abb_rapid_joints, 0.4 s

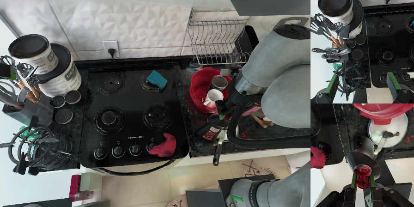R joints 46 -39 -35 -164 -23 124 37, 288 -330 253, -10 0 -99, -5 -100 0, 27. L joints -5 -62 -9 -160 -3 127 -6, 352 333 469, 49 0 -87, -3 -100 -1, 91. Camera 75 -15 790, 47 -9 -88, -10 -99 5
T_ROB_R: MoveAbsJ [46.4,-38.6,-35.3,-164.4,-22.7,123.6,36.9], vmax, fine, tool0;
T_ROB_R: g_MoveTo 26.6;
T_ROB_L: MoveAbsJ [-5.2,-61.8,-9.0,-160.2,-3.4,127.5,-6.0], vmax, fine, tool0;
T_ROB_L: g_MoveTo 90.8;

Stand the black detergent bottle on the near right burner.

T_ROB_R: MoveAbsJ [46.4,-40.5,-33.8,-162.8,-21.9,119.6,37.6], vmax, fine, tool0;
T_ROB_R: g_MoveTo 0.0;
